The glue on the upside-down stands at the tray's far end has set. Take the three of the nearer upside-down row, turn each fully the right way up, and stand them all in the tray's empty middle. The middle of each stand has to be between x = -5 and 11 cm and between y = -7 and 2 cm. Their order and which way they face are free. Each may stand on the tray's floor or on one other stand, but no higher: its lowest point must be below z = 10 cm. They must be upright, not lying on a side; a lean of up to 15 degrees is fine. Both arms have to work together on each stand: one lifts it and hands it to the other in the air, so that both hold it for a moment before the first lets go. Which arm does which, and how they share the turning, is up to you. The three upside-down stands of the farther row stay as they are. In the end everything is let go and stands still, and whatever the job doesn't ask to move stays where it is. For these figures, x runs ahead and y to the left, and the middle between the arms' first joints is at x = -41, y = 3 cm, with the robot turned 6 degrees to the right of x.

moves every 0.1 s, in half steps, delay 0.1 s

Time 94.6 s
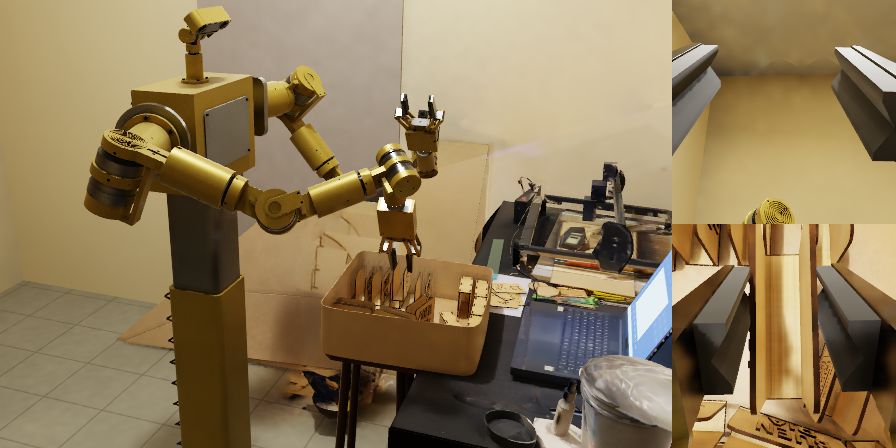C520 R539684683513587548597499476028e468624612 L547584719483430430403499525055e508674815

R499524502
R499526502
R497526501
R497526501
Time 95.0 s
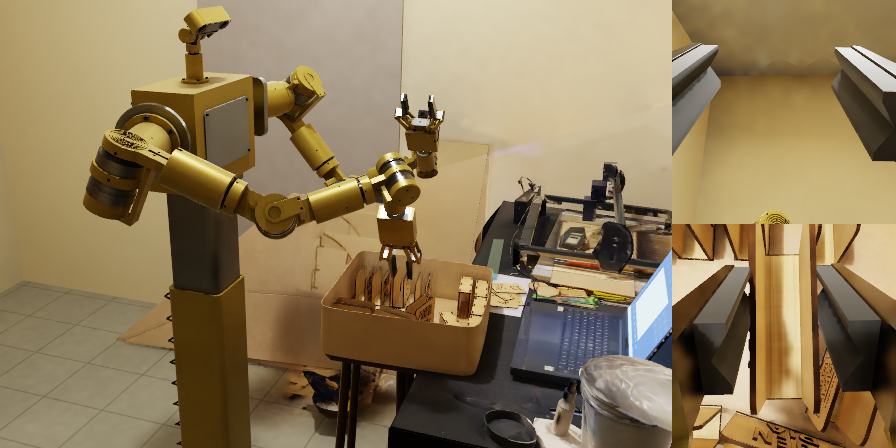C520 R539689683513587548597499476028e468627612 L547584719483430430403499525055e508674815

R500526500
R500524500
R497526501
R497526501
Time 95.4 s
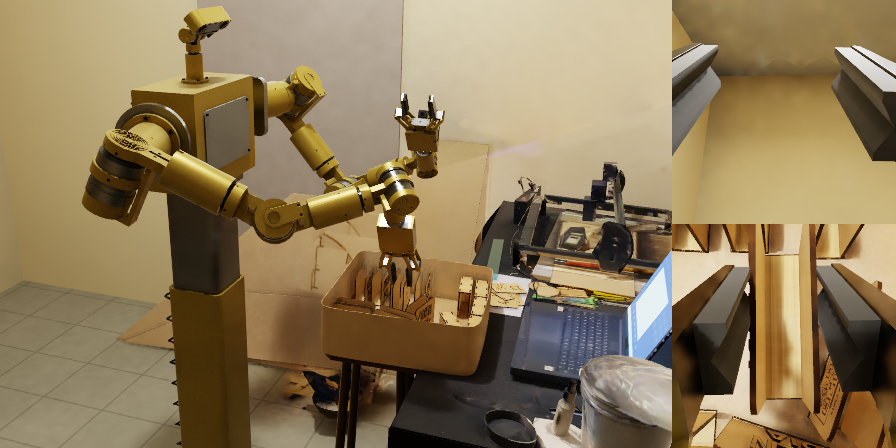C520 R539695683513587548597499476028e467630612 L547584719483430430403499525055e508674815

R497526501
R498526499
R500522500
R500518500
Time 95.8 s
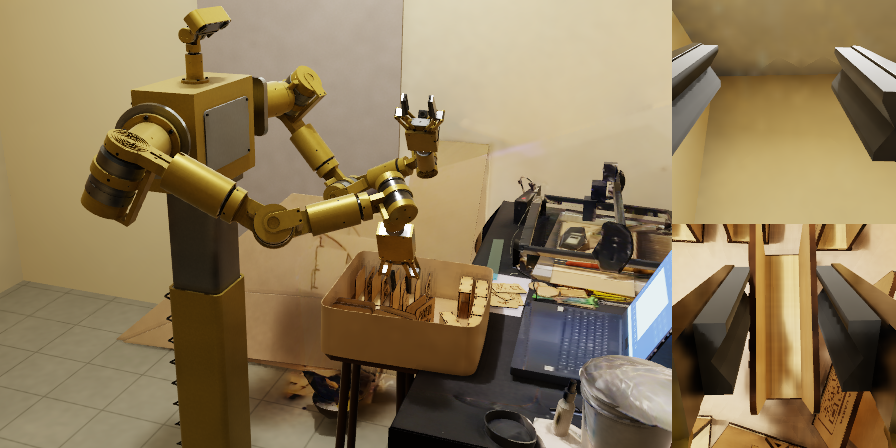C520 R538699683513587548597499476028e466632612 L547584719483430430403499525055e508674815

R500514500
R497512501
R497512501
R500512500
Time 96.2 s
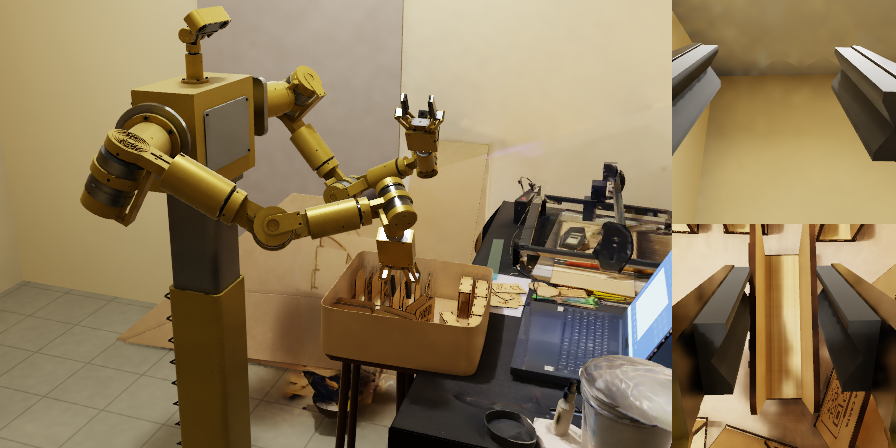C520 R538702683512587548597500476028e466633612 L547584719483430430403499525055e508674815

R499508502500500500514
R499502502500500500511
R500502500500498500507
R500500500
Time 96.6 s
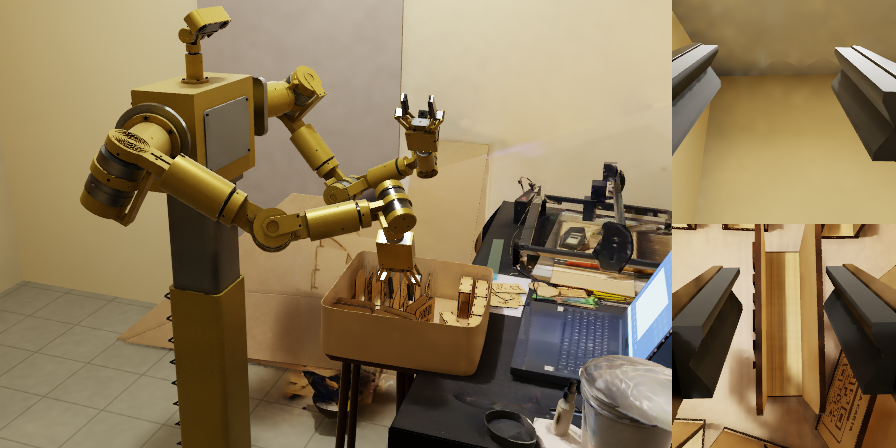C520 R538704683512587548597499476038e465634612 L547584719483430430403499525055e508674815

hold
hold
R500462500
R500424500
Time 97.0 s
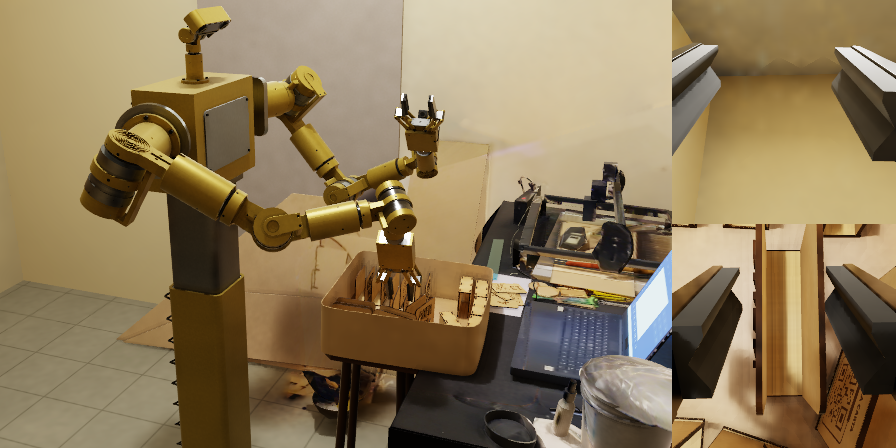C520 R538704683512587548597499477039e465634612 L547584719483430430403499525055e508674815

R506400499501500498508
R506396499501500498508
R506438499498500499506
R504478501
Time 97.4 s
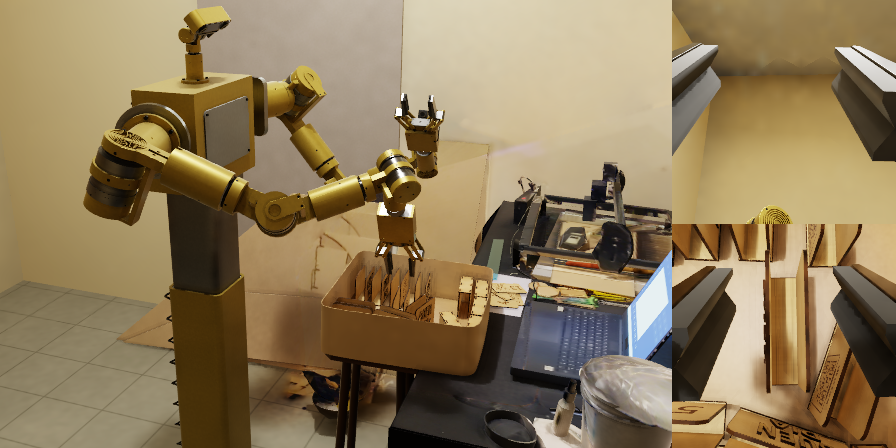C520 R538687683512587548597500476044e468626612 L547584719483430430403499525055e508674815

hold
hold
hold
R517502507504506498500e499508502
R564508518514522493500e495524511
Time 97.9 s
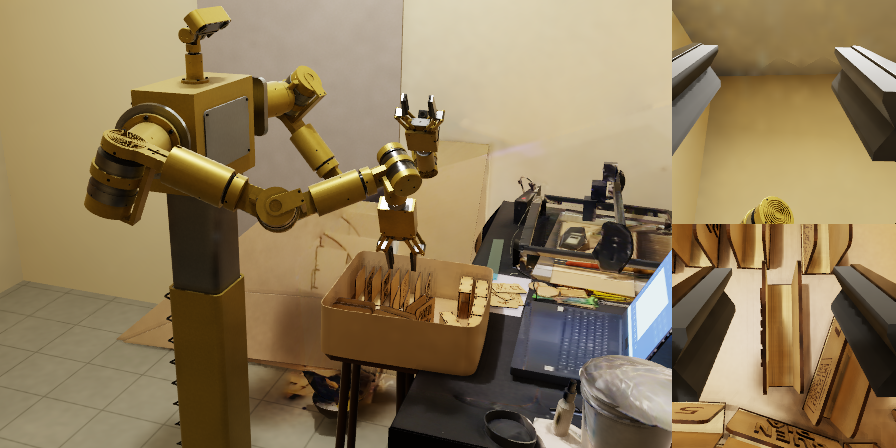C520 R539684683513587548597499475045e469624613 L547584719483430430403499525055e508674815

R612516526522540488500e490540522
R637526518527552489500e486548532
R633532501527552489500e485550533
R607534487522546493500e484544528
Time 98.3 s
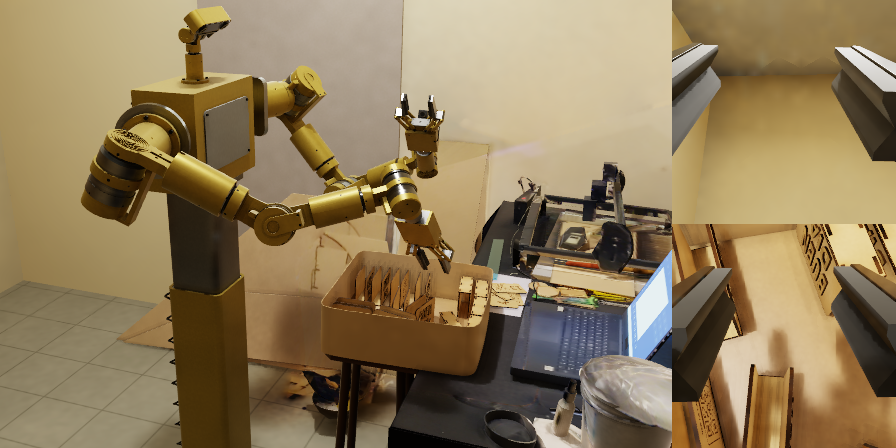C520 R564687686537576553585497447045e467631617 L547584719483430430403499525055e508674815

R562530486514530497500e488530518
R519514496506510499500e495514508
R500504500
R500500500
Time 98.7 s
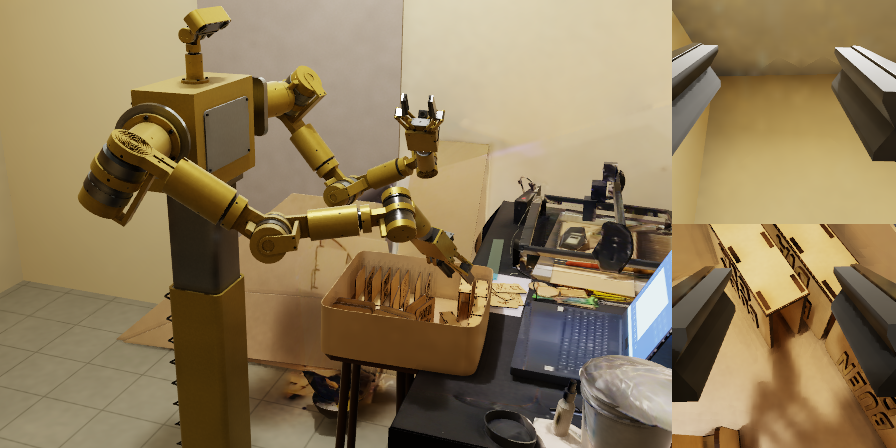C520 R576691684548571552574500432045e465636620 L547584719483430430403499525055e508674815

hold
hold
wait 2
R497510501500500500495
R493520500500500500495
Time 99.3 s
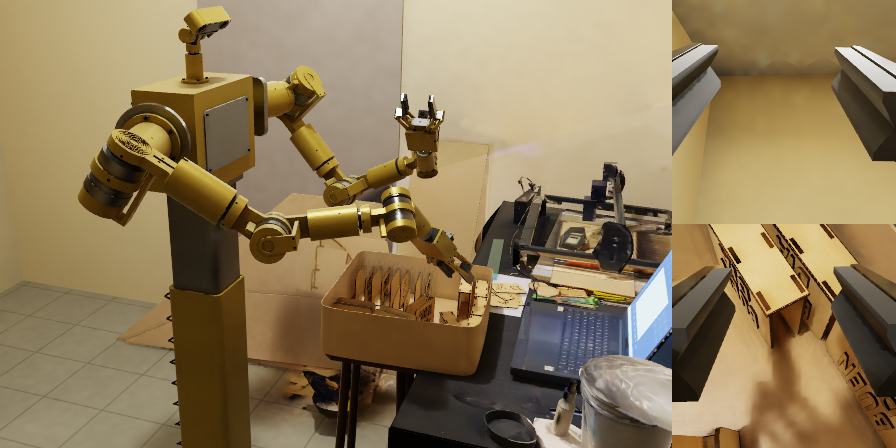C520 R576691684548571552574500432045e465637620 L547584719483430430403499525055e508674815

R491528499500500500489
R491528499500500500492
R491526499500500500488
R491526499500500500493
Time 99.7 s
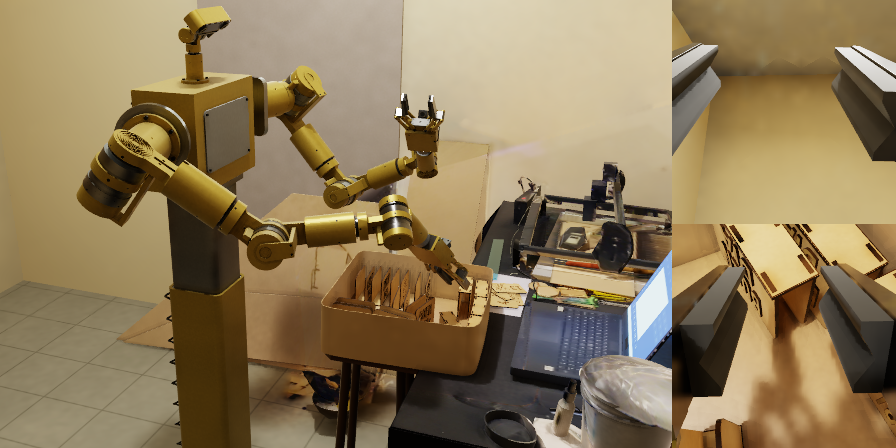C520 R574696684548571552574499432033e463640620 L547584719483430430403499525055e508674815

R493526500499500502492
R494526501
R498522503
R498522506
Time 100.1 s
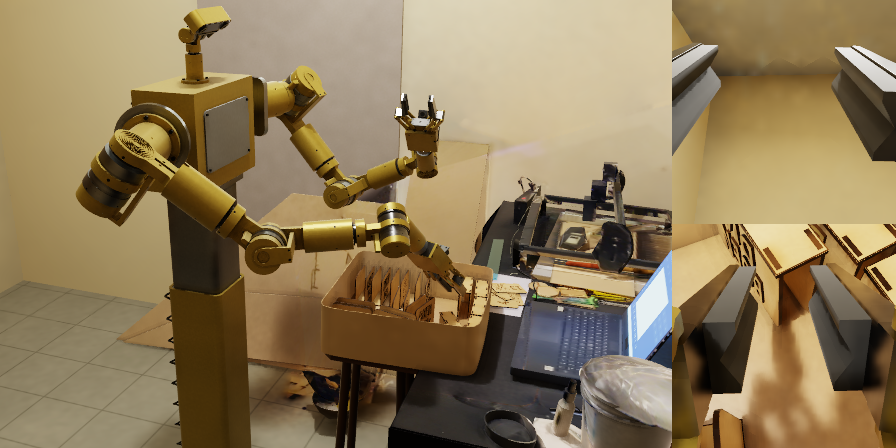C520 R573701684548571552574499432024e462642620 L547584719483430430403499525055e508674815

R500520507
R502518508
R501516510
R501512513
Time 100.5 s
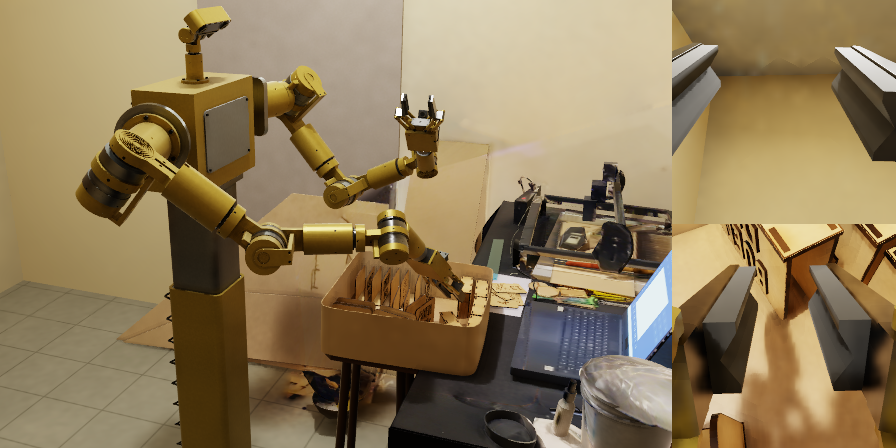C520 R573705685548571552574499433024e462643622 L547584719483430430403499525055e508674815

R501512513
R501514510
R502512511
R504512512
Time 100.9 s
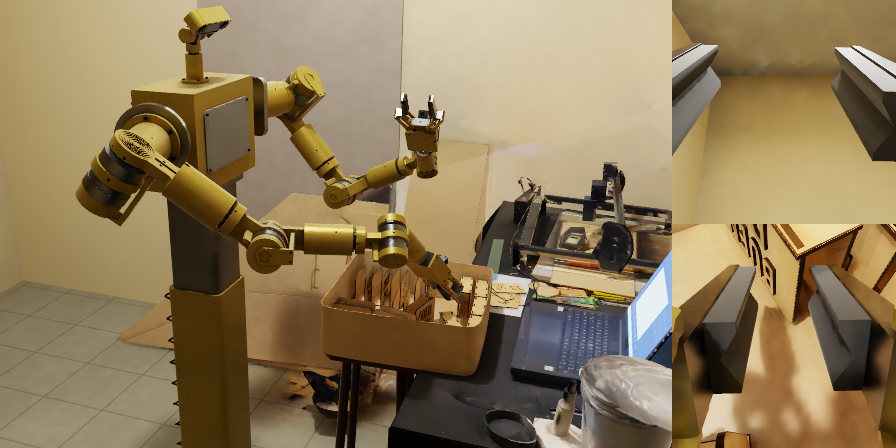C520 R574707687548571552574500433024e462642623 L547584719483430430403499525055e508674815

R504510512
R505510511
R505510511
R507510512
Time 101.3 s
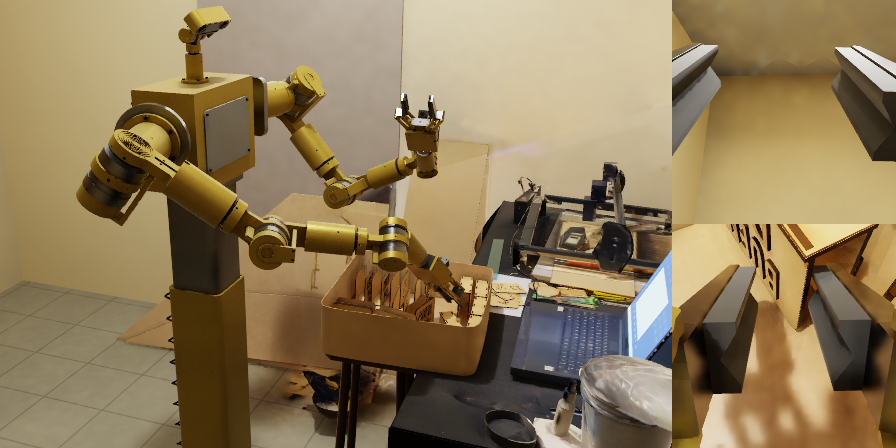C520 R575710689548571552574499433024e463640625 L547584719483430430403499525055e508674815

R499506509
R490504508502498501500
R485504505500498500493
R483502503500498500493
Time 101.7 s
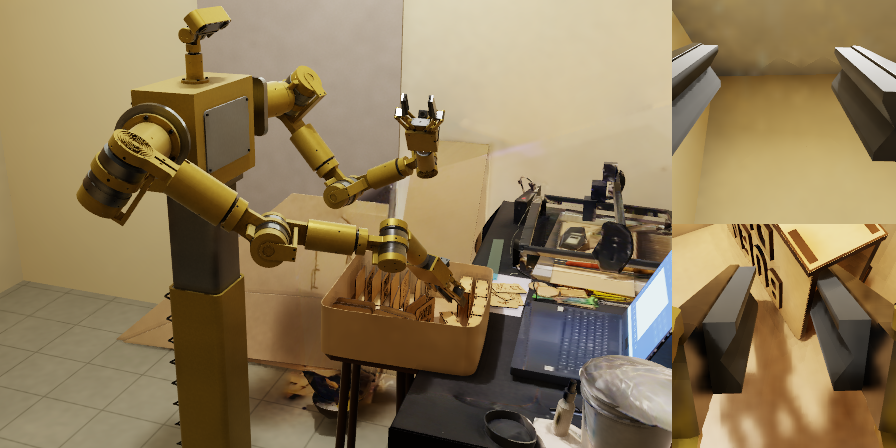C520 R575711691548571552574499433023e463639626 L547584719483430430403499525055e508674815

R482502502500496500492
R482500502
R483500503
R484502506498498499500
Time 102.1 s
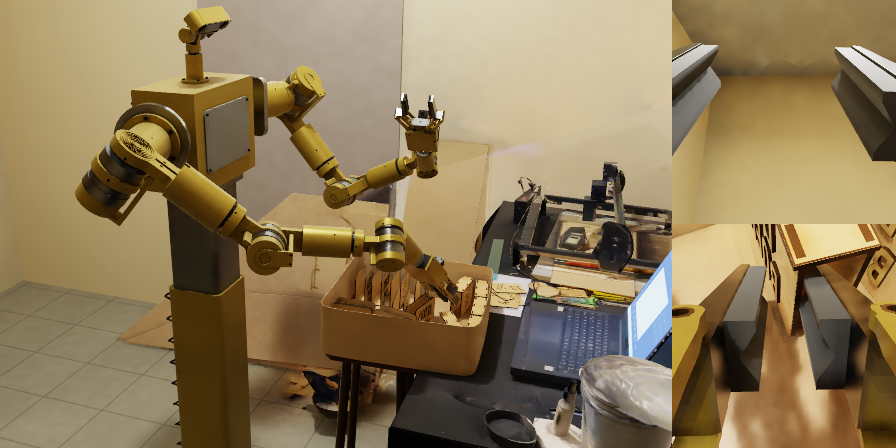C520 R571710692547571553575500434015e461644625 L547584719483430430403499525055e508674815

R484498502
R486492496
R489488488
R491486485
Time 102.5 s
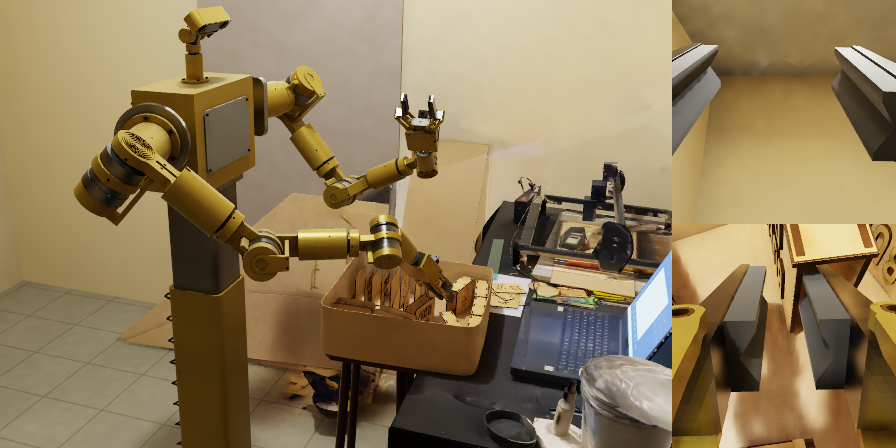C520 R568709692547571553576499435015e459648624 L547584719483430430403499525055e508674815

R492484483
R492484483
R492484483
R489484483
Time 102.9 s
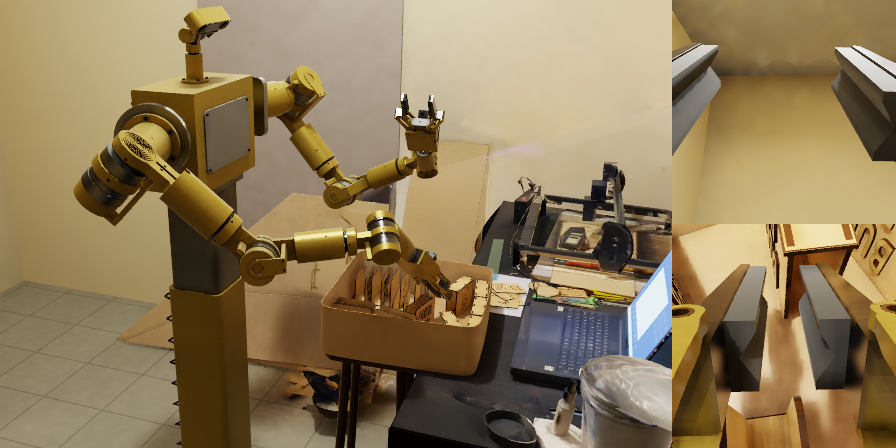C520 R566706689547571553576499435015e458649621 L547584719483430430403499525055e508674815

R494480487500498500510
R499476490500498500510
R511472498500500500517
R517472504498498499512
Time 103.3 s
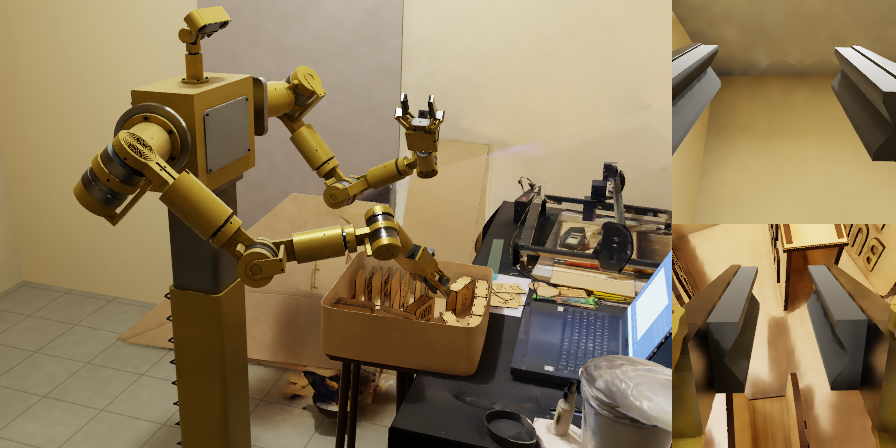C520 R565703687546571554576499436023e458650618 L547584719483430430403499525055e508674815

R522472510497496498516
R526474515497494498510
R527472518498494496515
R528470516498494496510
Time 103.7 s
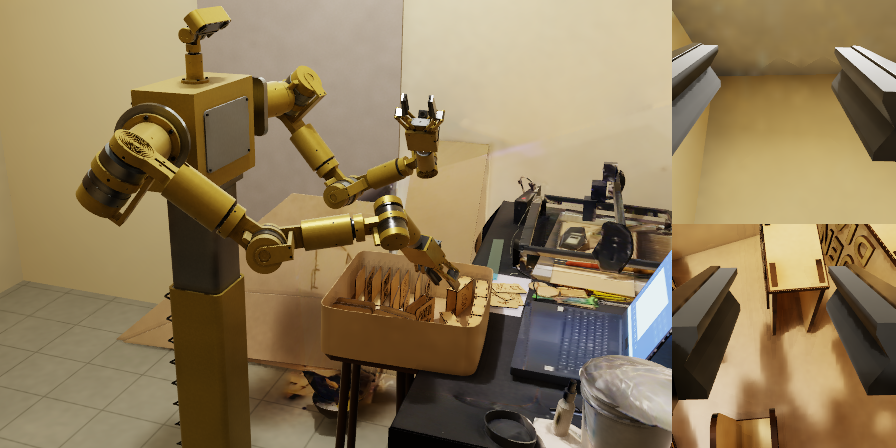C520 R569697689544572554579498438042e462642621 L547584719483430430403499525055e508674815

R515482510498496499507
R506490506
hold
hold
